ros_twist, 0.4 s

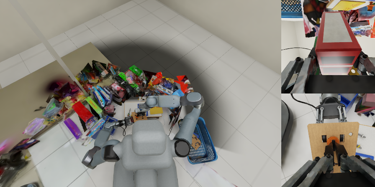R 353 58 335, -13 43 -89, 96 28 -1, 7. L 348 72 266, 28 -96 -10, 96 28 -1, 50. Camera -85 35 1647, 47 -1 -88, -3 -100 -1

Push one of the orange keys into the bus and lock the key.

right_twist: {linear: {x: 0.000, y: 0.001, z: 0.001}, angular: {x: 0.00, y: 0.01, z: 0.00}}
right_gripper: {position: 0.021}
left_twist: {linear: {x: 0.000, y: 0.000, z: 0.001}, angular: {x: 0.00, y: -0.01, z: 0.00}}
left_gripper: {position: 0.009}
